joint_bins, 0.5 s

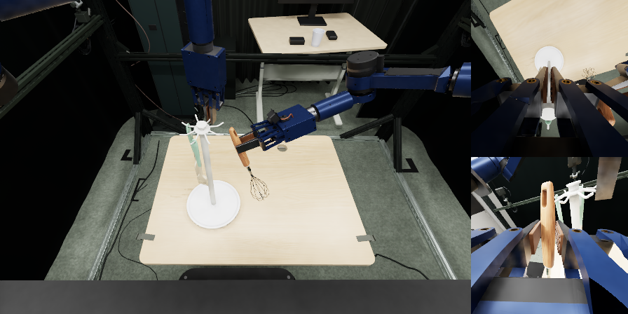R joints -9 51 -75 3 -59 91, 402 -10 391, -30 92 -24, 93 24 -28, 20. L joints -20 80 -43 68 -93 150, 483 68 411, 1 0 -100, -37 -93 -1, 3. Torso joints 23. Base. Camera 24 1 803, 63 0 -77, 0 -100 -1

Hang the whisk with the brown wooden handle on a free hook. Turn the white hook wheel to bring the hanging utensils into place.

128 131 130 128 129 128 0 128 128 128 128 128 128 0 128 128 128 128
